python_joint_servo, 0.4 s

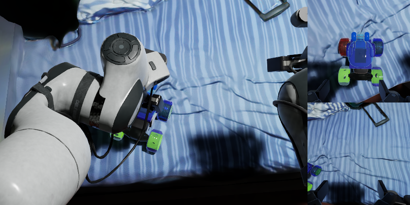R joints -5 -63 -6 -160 1 123 -10, 346 -299 376, 46 4 -89, 1 -100 -3, 90. L joints -13 -23 -17 -157 -6 143 -2, 367 53 182, 15 -4 -99, -39 -92 -3, 89. Camera -61 34 1095, 43 -3 -90, -7 -100 0
right.servo_j([-0.084, -1.098, -0.112, -2.797, 0.015, 2.150, -0.176])
right.gripper.move(0.090)
left.servo_j([-0.231, -0.395, -0.297, -2.739, -0.109, 2.498, -0.039])
left.gripper.move(0.089)

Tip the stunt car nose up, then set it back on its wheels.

left.servo_j([-0.263, -0.362, -0.264, -2.709, -0.126, 2.482, -0.018])
